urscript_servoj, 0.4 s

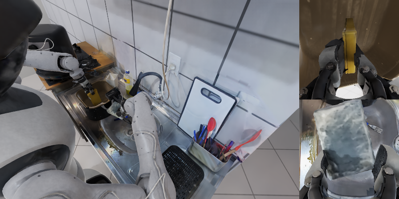R joints -30 -63 32 -103 -26 -31 68, 376 65 182, 2 67 -74, 100 6 8, 77. L joints 28 0 -14 -106 -22 17 -50, 345 396 102, 20 -26 -95, 18 -94 29, 6. Camera 127 -417 809, 48 50 -72, 73 -69 1
servoj([-0.5218, -1.1018, 0.5537, -1.7915, -0.4604, -0.5477, 1.1789]) # right
rq_move(93) # right
servoj([0.4876, -0.0056, -0.2374, -1.8553, -0.3912, 0.2900, -0.8743]) # left
rq_move(241) # left

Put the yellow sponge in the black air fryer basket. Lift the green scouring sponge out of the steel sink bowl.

rq_move(104) # right
servoj([0.4969, -0.0147, -0.2293, -1.8498, -0.3895, 0.2879, -0.8556]) # left
rq_move(201) # left
